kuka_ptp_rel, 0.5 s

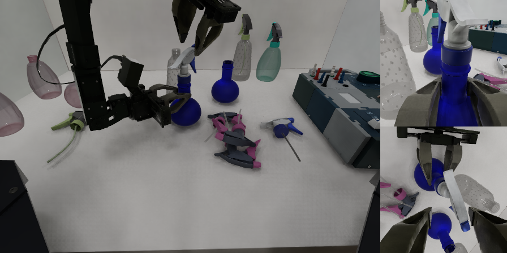R joints 47 4 20 -4 43 -81, 310 -7 209, 27 25 -93, 72 58 37, 46. L joints -28 50 46 25 -95 1, 323 13 80, 56 -83 -5, -83 -56 0, 28. Camera -116 -8 310, 80 1 -60, 1 -100 -1

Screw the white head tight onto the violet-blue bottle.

R: PTP_REL {A1 -0.07, A2 11.36, A3 -19.37, A4 1.43, A5 23.44, A6 -12.44}
R: GRIP(44.7)
L: GRIP(0.0)
